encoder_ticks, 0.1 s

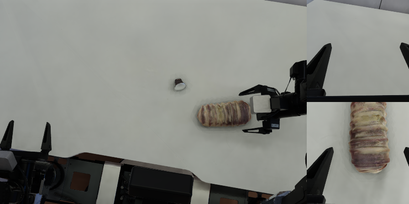R joints 3 109 -76 63 41 -103, 263 -209 77, -11 64 -76, 98 20 3, 97. L joints 2 1 -2 1 4 -7, 121 348 110, 99 10 -5, 11 -99 12, 97. Camera 74 14 914, 20 3 -98, 17 -99 0
2079,3285,1180,2764,2518,878,97,2074,2060,2023,2060,2089,1967,97

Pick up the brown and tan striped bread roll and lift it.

2081,3326,1142,2802,2531,838,97,2074,2060,2023,2060,2089,1967,97
